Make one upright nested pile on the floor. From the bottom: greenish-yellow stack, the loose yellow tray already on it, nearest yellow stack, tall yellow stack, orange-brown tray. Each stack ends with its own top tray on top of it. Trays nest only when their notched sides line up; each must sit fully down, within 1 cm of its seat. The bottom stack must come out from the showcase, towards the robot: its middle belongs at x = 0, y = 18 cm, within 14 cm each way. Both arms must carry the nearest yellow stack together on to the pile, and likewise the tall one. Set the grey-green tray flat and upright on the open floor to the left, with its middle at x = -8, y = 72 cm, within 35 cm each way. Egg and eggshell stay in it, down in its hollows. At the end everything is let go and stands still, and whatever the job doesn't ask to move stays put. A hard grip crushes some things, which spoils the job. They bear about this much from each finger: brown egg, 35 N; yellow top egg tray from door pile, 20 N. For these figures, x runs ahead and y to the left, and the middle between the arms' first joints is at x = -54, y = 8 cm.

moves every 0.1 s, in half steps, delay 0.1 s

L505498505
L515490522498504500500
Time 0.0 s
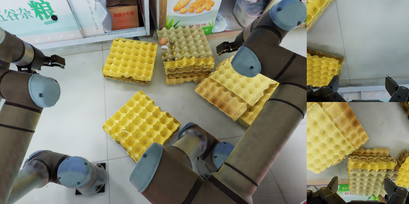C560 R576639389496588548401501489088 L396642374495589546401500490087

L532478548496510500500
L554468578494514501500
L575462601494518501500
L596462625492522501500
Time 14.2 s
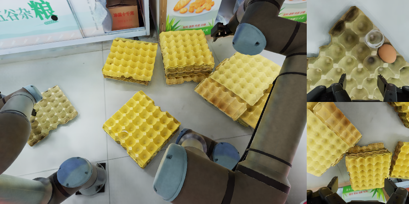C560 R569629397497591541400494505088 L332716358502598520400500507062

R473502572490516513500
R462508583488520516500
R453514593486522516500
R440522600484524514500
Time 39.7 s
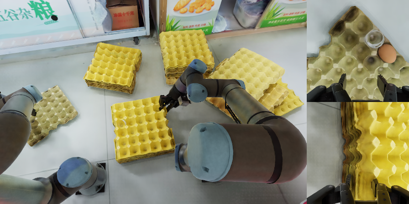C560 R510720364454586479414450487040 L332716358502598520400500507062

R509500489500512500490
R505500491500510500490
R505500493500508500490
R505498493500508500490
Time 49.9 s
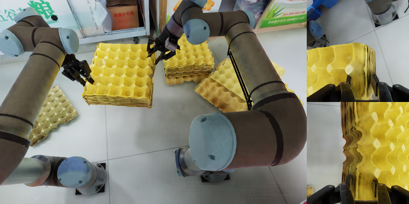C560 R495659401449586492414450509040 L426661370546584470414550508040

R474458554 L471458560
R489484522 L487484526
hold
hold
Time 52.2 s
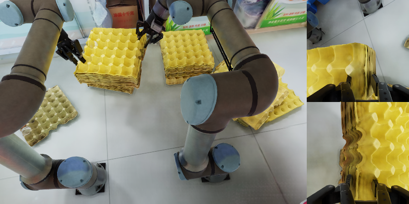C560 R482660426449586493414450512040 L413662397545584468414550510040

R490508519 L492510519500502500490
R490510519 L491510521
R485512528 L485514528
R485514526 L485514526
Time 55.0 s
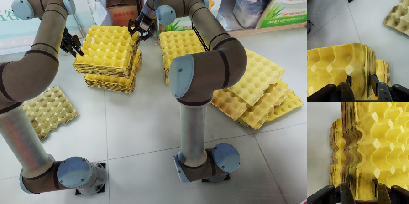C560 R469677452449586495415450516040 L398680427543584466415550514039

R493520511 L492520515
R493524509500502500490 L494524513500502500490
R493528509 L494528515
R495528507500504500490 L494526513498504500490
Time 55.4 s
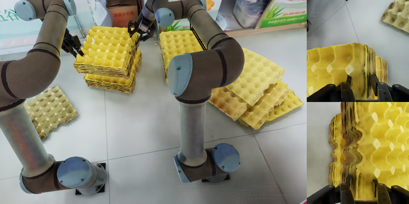C560 R468681454449586496415450517040 L397684429543584466415550515039

R497518504 L497516508
R498518502 L499516504
R498518502 L500516500
R500524500 L500522500
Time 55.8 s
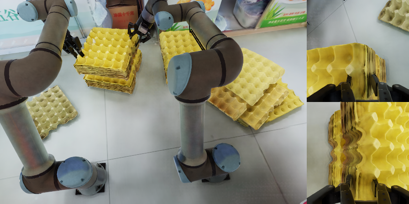C560 R467684454449586497415450518040 L396687431543584465415550516039

R500522500 L500520500
R500520500 L500518500
R500518500 L500516500
R500516500 L502514500
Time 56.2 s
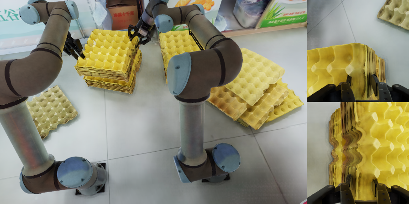C560 R467687454449586497415450518040 L396690431542583465415550516039

R500514500 L502514500
R500514502 L500512500
R500512500 L500512500
R500512500 L500510500
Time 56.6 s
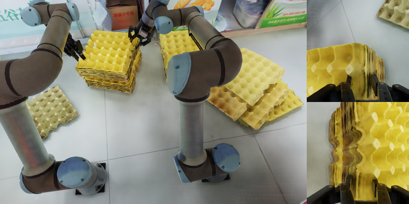C560 R467689454449586497415450518040 L396692431542584465415550516039

R500512500 L502510500
R500510502 L500510500
R500510502 L502510500
R500508500 L502508500
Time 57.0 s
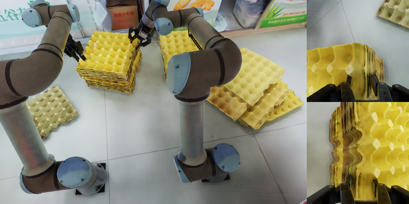C560 R467691454449586497415450518040 L396693431542584465415550516039

R500508500 L502506500
R500508500 L500506500
R500508500 L500506500
R500508500 L500508500
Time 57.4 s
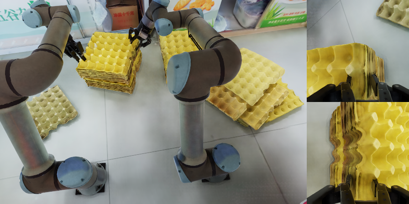C560 R467691454449586497415450518040 L396694431542583465415550516039

R500508500 L502508500
R500508502 L502508500
R498510500 L502508500
R498510500 L500508500
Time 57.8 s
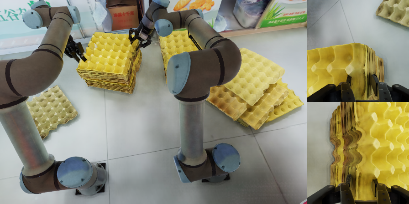C560 R467692454449586497415450518040 L396695431542584465415550516039

R500510500 L500508500
R500508500 L502506500
R500506500 L502504498
R498504500
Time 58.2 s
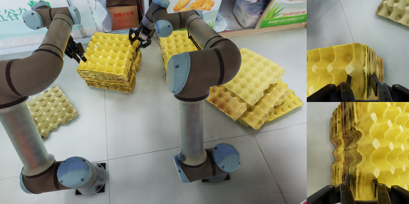C560 R468693454449586497415450518040 L396696431542584465415550516039

hold
hold
hold
R500502500500500500523 L500500500500500500523
R500502500500500500523 L500498500500500500523
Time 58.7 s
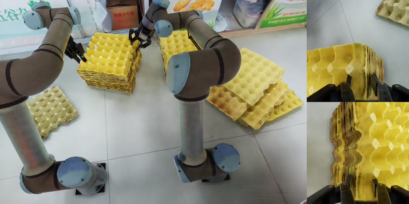C560 R468693454449586497415450518040 L396696431542583465415550516039

R500500500500500500523 L500498500500500500523
R500500500500500500515 L498498502500500500516
R502498500 L496496502
R504496501 L497494504
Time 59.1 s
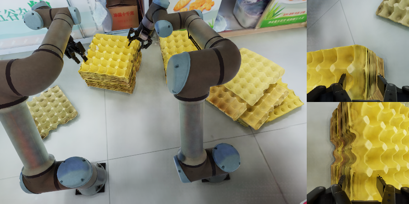C560 R467693454449586497415450518062 L396696431543583465415550516062

R514478502 L487480510
R525460503 L480464517
R543426503 L461434529
R555408505 L452414536
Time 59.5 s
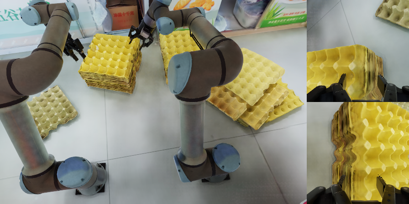C560 R471687454449586496415450518062 L394689433543583465415550516062

R566394512506498499500 L490400530504494501500
R568394516510496499500 L536400516508486501500
R579402520516496498500 L579406502510482501500
R587410521516496498500 L587408505512482499500
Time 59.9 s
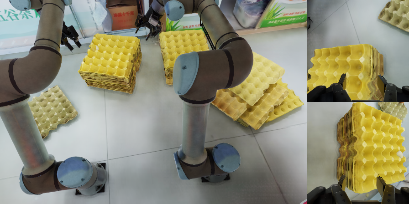C560 R483668457449586500415449514062 L397671437545585471414549512062

R598420524516496498500 L595418504510482499500
R598422526514494498500 L597422504510480499500
R602426526516494500500 L601424504510480501500
R602426526516494500500 L603426503512482500500
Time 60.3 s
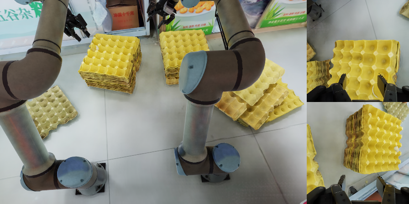C560 R501654461449586507414449506062 L415657438548586482413549505062

R602428526516496500500 L603426505512482500500
R602428528516496498500 L603428505510482499500
R564456516510498499500 L565454504506488499500
R529480506 L526480501
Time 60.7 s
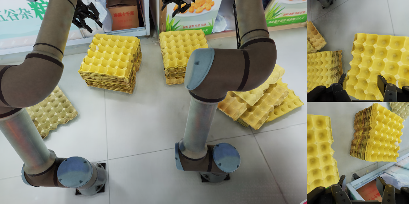C560 R517643465449585513414449500062 L431646439549587491413550499062

hold
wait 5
R530522516
R605576553504498500500
R709648591508496499500
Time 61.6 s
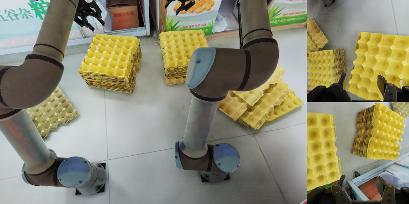C560 R525646469450585514414449499062 L433645439549587492413550499062

R666620568508498499500
R701642560508498499500
R729662542510496501500
R708642535508496501500
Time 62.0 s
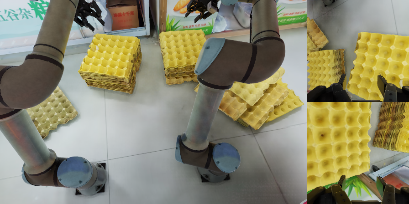C560 R564673482450585518414450494062 L433645439549587492413550499062

R662618510508498501500
R611582502
R595568498
R522518499
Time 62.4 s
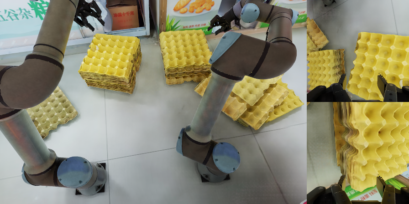C560 R589690483449584521414450492062 L432645439549587492413550499062

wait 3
L509506505
L536524516500498502500
L574552531502496504500
L616582542503494506500
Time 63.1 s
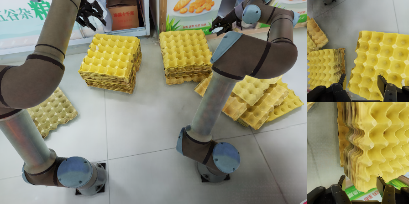C560 R589691483449584521414450492062 L438648441549587494413549498062

L648600542503494506500
L674610535502494504500
L688616521504492501500
L692616504504490500500
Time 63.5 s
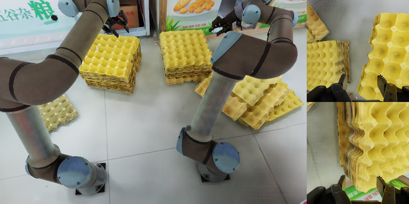C560 R589691483449584521414450492062 L463664447547588498412547496062

L688610487504490498500
L670600475503492496500
L645584468503494496500
L611564468501494496500
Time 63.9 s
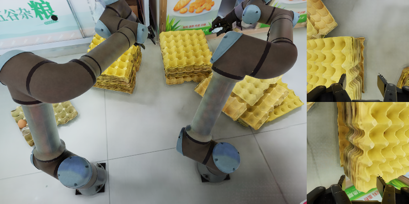C560 R589691483449584521414450492062 L496682445548587503413549493062

L569540475
L531522488
L508510497
L502506500
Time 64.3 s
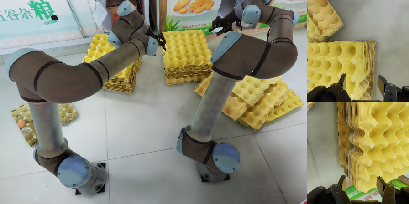C560 R589691483449584521414450492062 L508689441550587505414550491062

L502504500
L502504500
L502504500
hold
hold
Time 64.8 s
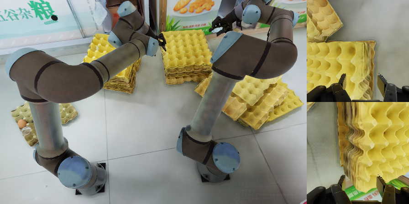C560 R589691483449584521414450492062 L508689441550587505414550491062

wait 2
R494510501 L506510501
R488520503 L510520503
R483528506 L515528504
R483526506 L514528502
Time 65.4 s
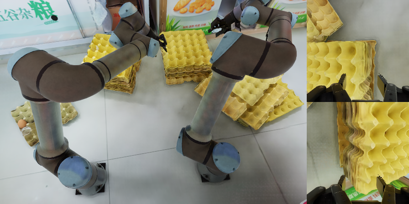C560 R588693483449584521414450491062 L509691442550587505414550491062

R483526506 L514528502
R483526506 L514530500
R483526506 L514530502
R485524506 L514528500
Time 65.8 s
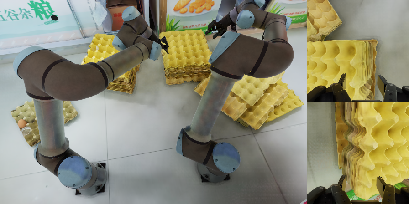C560 R584698485449584521414450491062 L512697442550587505414550491062

R485524506 L514528502
R485524506 L514526500
R490516503 L508518501
R492514503 L508516499
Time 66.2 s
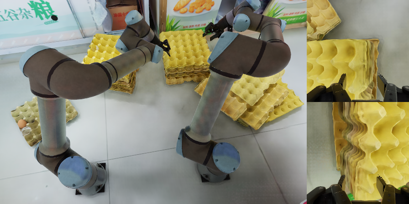C560 R582702485449584521414450491062 L514701443550587505414550491062

R490516503 L508518501
R488516503 L510520501
R490514503 L506516499
R493512505 L506514499
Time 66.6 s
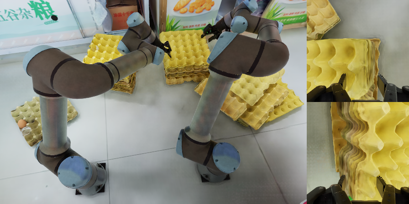C560 R580705486449584521414450491062 L516704443550587505414550491062

R492512503 L506514499
R494510503 L506514499
R496504500500500500460 L504506500500500500460
R498500502500500500460 L500504500500500500460
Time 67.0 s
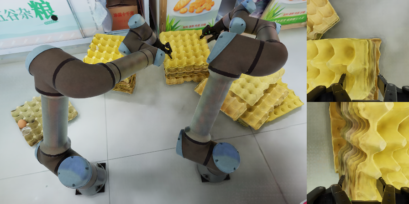C560 R579707487449584521414450491060 L517706443550587505414550491061

R500498500500500500460 L500500500500500500460
R502498500500500500460 L500500500500500500460
R500498500500500500460 L500498500500500500460
R500498500500500500460 L500498500500500500460
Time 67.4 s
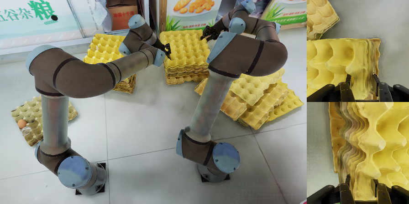C560 R579707487449584521414450491041 L517706443550587505414550491041

R500496500500500500460 L500496500500500500460
R500496500
R500490500 L500490500
R500484500 L500486500
R500468500 L500468500
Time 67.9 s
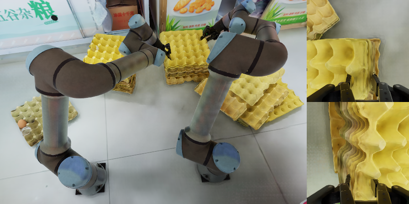C560 R579707487449584520414450491041 L517706443549587504414550491041

R500452500 L500454500
R500462500 L500460500
R500480500 L500478500
R500494500 L500494500
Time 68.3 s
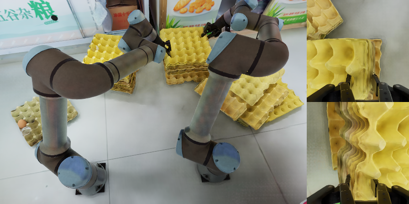C560 R579701486449584520414450491041 L517700443549587504414549491041

R500494500 L500494500
R500494500 L500494500
R500496500 L500494500
R500496500 L500494500
R500498500 L500494500
